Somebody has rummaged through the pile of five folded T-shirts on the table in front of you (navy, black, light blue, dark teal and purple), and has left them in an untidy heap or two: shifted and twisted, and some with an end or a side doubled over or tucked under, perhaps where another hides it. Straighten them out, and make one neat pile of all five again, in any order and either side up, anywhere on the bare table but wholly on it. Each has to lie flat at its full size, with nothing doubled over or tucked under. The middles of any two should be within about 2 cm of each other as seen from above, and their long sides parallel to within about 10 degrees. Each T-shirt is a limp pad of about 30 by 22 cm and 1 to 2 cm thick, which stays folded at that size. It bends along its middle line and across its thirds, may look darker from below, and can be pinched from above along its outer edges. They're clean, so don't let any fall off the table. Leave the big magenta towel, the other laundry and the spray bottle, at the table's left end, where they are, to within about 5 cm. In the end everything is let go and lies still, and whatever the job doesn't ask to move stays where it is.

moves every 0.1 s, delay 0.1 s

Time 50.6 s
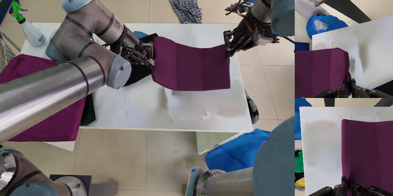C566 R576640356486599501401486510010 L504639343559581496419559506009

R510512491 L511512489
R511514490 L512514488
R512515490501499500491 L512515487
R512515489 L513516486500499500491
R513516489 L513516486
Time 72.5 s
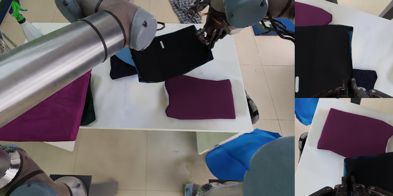C566 R557635361507600502404507472009 L486636359506600501404506472009

R502499498 L502498500
hold
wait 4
R503503497500501500492 L503503499
R507506493500502500492 L507506497500501500491
R511508489 L511508495
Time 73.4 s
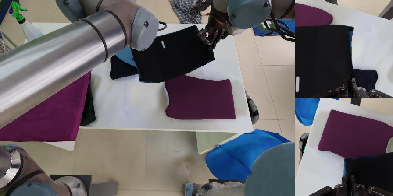C566 R558635360507600502404507473009 L487635359506600502404506473009

R514509487500504500492 L514511494499503500491
R515510485500504500492 L515513493499503500491
R516510485500504500492 L515514493499503500491
R516510484500504500492 L516514492499504500491
R514509486500503500492 L514513493499503500491
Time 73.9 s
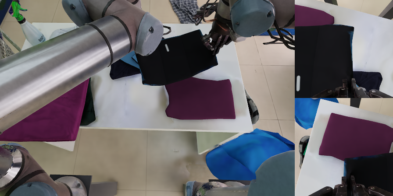C566 R562638356507600502403507476009 L491638358506600502403507475009

R514509486500503500492 L514513492500503500491
R514510486500503500492 L514513492500503500491
R515511486500503500492 L515514492500503500491
R515511485500504500492 L515514492499503501491
R516511485500504500492 L516515492499503501491
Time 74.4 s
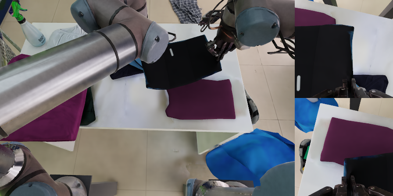C566 R566641352507600501402507479009 L495641356507600502403507479009

R516511485501504500492 L516515492499503501491
R516511485501504500492 L516515492499504500491
R514510486501503500492 L514513493500503500491
R514510486500503500492 L514514493500503500491
R514511486 L514514493500503500491
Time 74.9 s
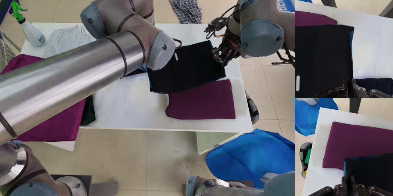C566 R571644347507600501402507483009 L500644354506600501402507482009

R514511486500503500492 L515515492499503500491
R515512486500503500492 L515515492499503500491
R515512485500504500492 L515516492499504500491
R515513485500504500492 L515516492499504500491
R515513485500504500492 L515516492500504501491
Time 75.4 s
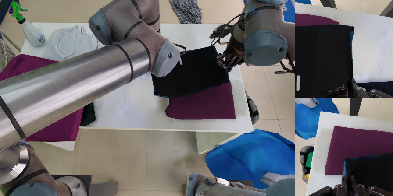C566 R575648343507600501401507486009 L504648352507600501401507485009

R513511487501503500492 L514514493500503501491
R513511487501503500492 L514515493
R513512487 L513515493500503501491
R514513487500503500492 L513516493
R514514487500503500492 L513517492499503500491
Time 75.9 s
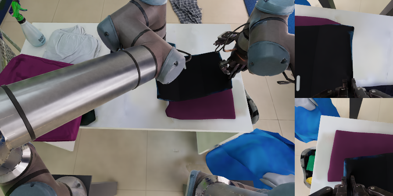C566 R579652339507600501401507489009 L509652350506600501401506489009

R514514486500503500492 L514517492499503500491
R514514486500503500492 L514518492499503500491
R515514486500503499492 L514518492499503500491
R513513487500503499492 L513516493500503500491
R513513488500503499492 L512517493
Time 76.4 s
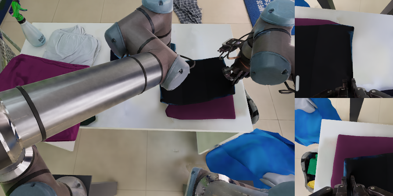C566 R583656334507600500401507492009 L513656348507600501401507492009

R513514488500503500492 L512518493500503500491
R513515488500503500492 L511519494
R513516488500503500492 L511520494499503501491
R513517488501503500492 L511520494499503501491
R513518488 L511520494499503501491
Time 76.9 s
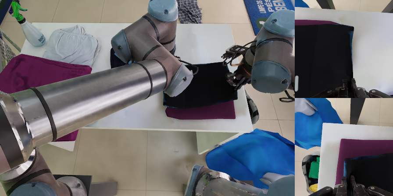C566 R587660331507600500400507495009 L516661346507600501400507494009

R512517488501503500492 L511520493
R511516489 L510519494500503500491
R509515491 L509519494
R508515493 L507518495
R506515494500502500492 L505518496
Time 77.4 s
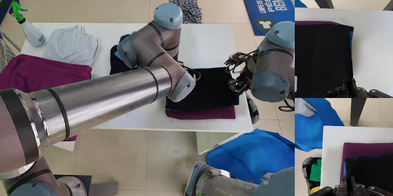C566 R590665327507600501400507498009 L520666345507600500400507497009

R505515495 L504517497
R505514496 L503516497
R504513497 L503515497
R504511497 L503514497
R503510497 L502513498499501501491
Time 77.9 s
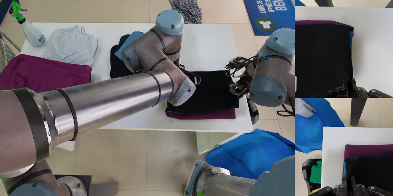C566 R592669326507600500400507499009 L521670344507600500400507498009

R503509497 L502512498
R503509498 L501511498
R502508498 L502510498
R502507498 L502509498
R502507498 L502508498
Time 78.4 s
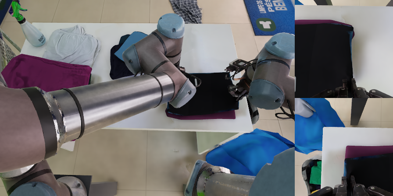C566 R592672325507600500400507499009 L522673344506600500400506499009

R502506498 L501508498
R502506499 L501507498
R501505499500501500492 L501507498
R501505499 L501507498
R501504499 L500507498
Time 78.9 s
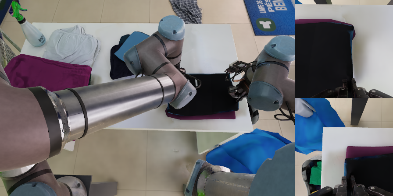C566 R593674325507600500400507499009 L523674344506600500400506499009

R501504499 L500506498
R501504499 L500506498
R501504499 L500506498
R501505499 L501506498
R501505498 L501507498
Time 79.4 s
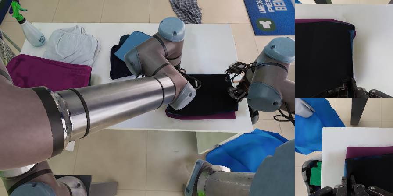C566 R593675324507600500400507500009 L523676343506600500400506499009

R501505498 L501507498500501500491
R501504499 L500506498
R501503499 L500505499
L500504499
L500503499
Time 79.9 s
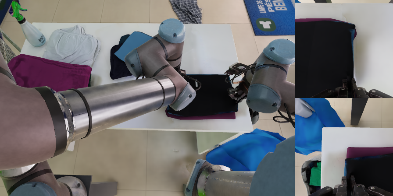C566 R593676324507600500400507500009 L523677343507600500400507500009

L499503499
L499502499
L499502499
hold
hold
hold
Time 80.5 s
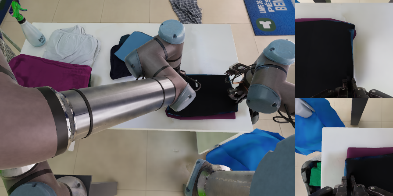C566 R594676324507600500400507500009 L523678343506600500400506500009

hold
R500499500500501500523 L501499500500500500522
R500499500500501500523 L501499500500500500522
R500498500500501500523 L500498500500500500522
R500498500500500500523 L500497500500500500522
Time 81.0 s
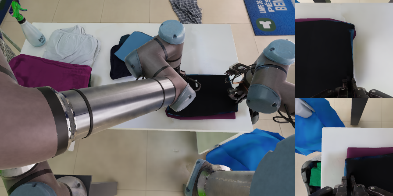C566 R594676324507600500400507500013 L523678343506600500400506500015

R494480505500500500515 L494480503500500500511
R489464510 L488463507
R473452523 L472451516
R459445534 L457444525500500501500
R448443543500500501500 L445442532
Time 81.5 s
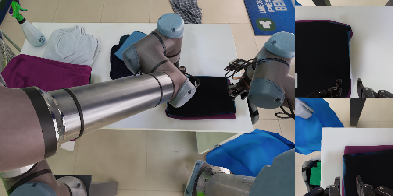C566 R591670326507600500400507501032 L520671344506600500400506500031

R456456536 L454455526
R452456538 L449455528500500502500
R448456541500500502500 L446455530
R442452546500500503500 L440450534501500502500
R453462537 L451460527
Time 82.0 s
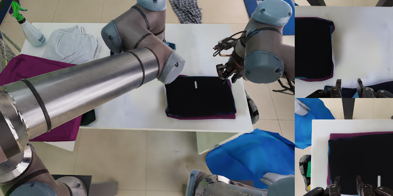C566 R577656338506600500400506501032 L505657353504600499400504500031

R450460539 L448458529501500502500
R448458541 L446456530
R443453545500500502500 L440451533500500502500
R438449550500499502500 L434446536500499502500
R451460539 L448457528
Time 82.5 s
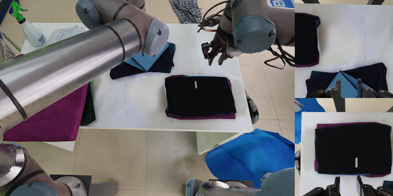C566 R561643351504600500400504501032 L489644362502600500400502500031

R449459540500499502500 L446456529500500502500
R447457541499500502500 L445455530
R458466533 L456464524
R469475524 L468474518
R482486514 L481485510
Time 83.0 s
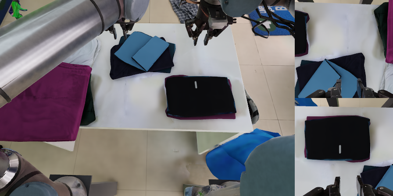C566 R546630363502600499400502500032 L473631371501600500400501500031

R490493507 L490493506
R496497503 L495497503
L497498502
R502502498 L498499501
R504503497
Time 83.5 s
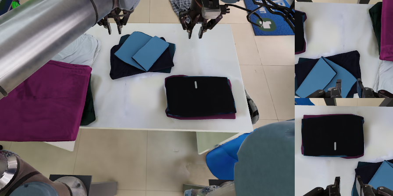C566 R542627366501600499400501501032 L470628373500600500400500500031

R504503497
R504502497
R503501498
hold
hold
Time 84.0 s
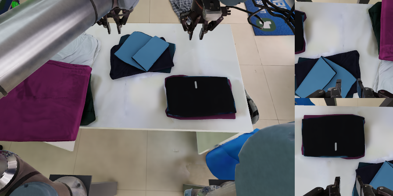C566 R543628365501600499400501501032 L469628373500600500400500500031

hold
hold
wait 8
R496504503501501501500
R492507506501503501500
R489510510501504501500
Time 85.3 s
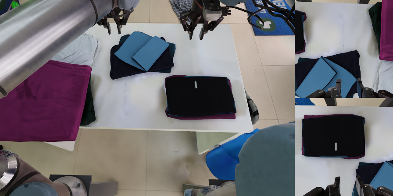C566 R543628366501600499400501501032 L470628373500600500400500500031

R486513511500506501500
R485514512500506501500
R484514513500506501500
R484514513501506501500
R485513513501506501500
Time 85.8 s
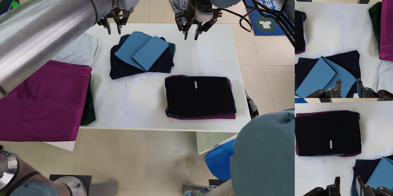C566 R539631369500600499400500506032 L470628373500600500400500500031

R485513513501507501500
R485513513501507501500
R484514513500507501500
R484514514500507501500
R484514514500506501500
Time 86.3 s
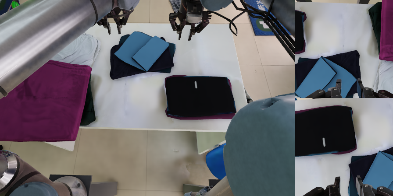C566 R534636373499600500401499513032 L470628373500600500400500500031

R484514514501506501500
R484514514501506501500
R485513513501506501500
R485513513501506501500
R485513513500507501500
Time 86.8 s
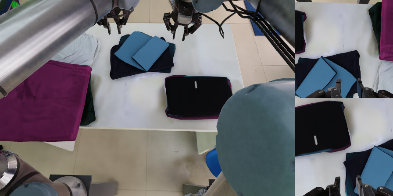C566 R530640377498600500402498520032 L470628373500600500400500500031

R484514513500507501500
R484514513500507501500
R484514513500507501500
R484514514501506501500
R484514514501506501500
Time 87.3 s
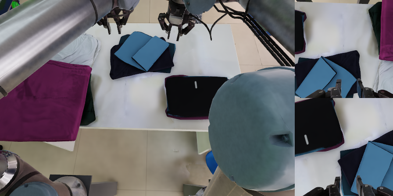C566 R525644380497600501404497526032 L470628373500600500400500500031

R485514513501506501500
R485514513501506501500
R485514513500506501500
R484514513500507501500
R484514513500507501500
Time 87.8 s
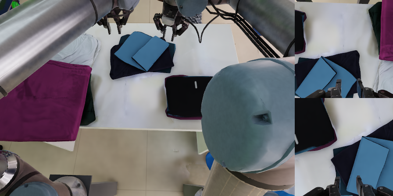C566 R520648384496600501405496532032 L470628373500600500400500500031

R484514514501507501500
R484514514501507501500
R484514514501506501500
R484513513501506501500
R484513513500506501500
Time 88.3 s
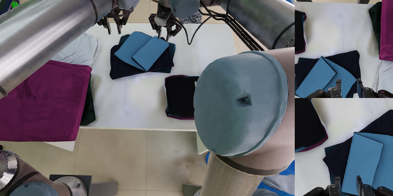C566 R516653388496600502408495539032 L470628373500600500400500500031

R484513513500506501500
R484514513500506501500
R484514513500507501500
R485514514501507501500
R485514514501507501500
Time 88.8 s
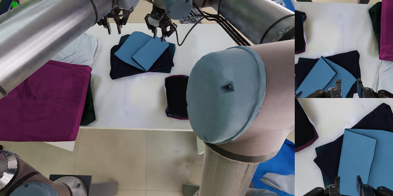C566 R511657392495600502411494545032 L470628373500600500400500500031

R484514514501507501500
R485514513501506501500
R485514512500505501500
R486513511500504501500
R487513511500504501500
